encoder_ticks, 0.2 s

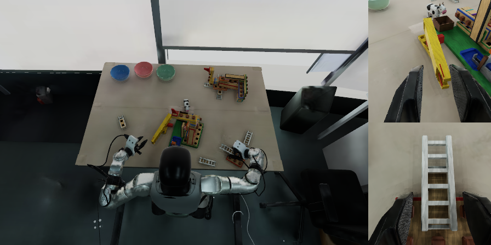R joints -17 -75 30 35 43 -16 69, 245 -296 34, 34 61 -72, 87 -49 0, 51. L joints 23 56 29 -31 -52 24 -30, 256 198 133, 79 -54 -30, -57 -82 1, 27. Camera -180 -18 1139, 48 0 -88, 4 -100 2
1858,1198,2387,2449,2533,1866,2835,51,2313,2687,2374,1693,1458,2321,1704,27

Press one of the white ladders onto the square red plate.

1855,1200,2388,2454,2533,1865,2838,54,2313,2687,2374,1693,1458,2321,1704,28
